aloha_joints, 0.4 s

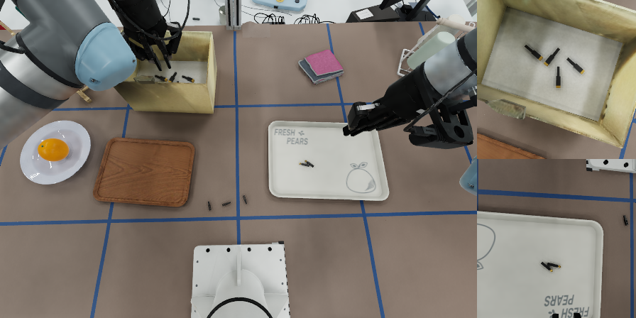R joints 44 -81 124 -82 126 -114, 380 -274 230, 0 26 -97, 2 97 26, 17. L joints -50 -137 -96 -72 -123 -64, 563 165 254, 0 0 -100, 23 -97 0, 20. Camera 189 -7 648, 30 -1 -95, -3 -100 0
[-0.873, -2.387, -1.670, -1.260, -2.141, -1.123, 0.23, 0.763, -1.416, 2.162, -1.428, 2.202, -1.998, 0.19]

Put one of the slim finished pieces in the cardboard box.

[-0.752, -2.342, -1.692, -1.313, -2.065, -1.221, 0.23, 0.763, -1.416, 2.162, -1.428, 2.202, -1.998, 0.20]
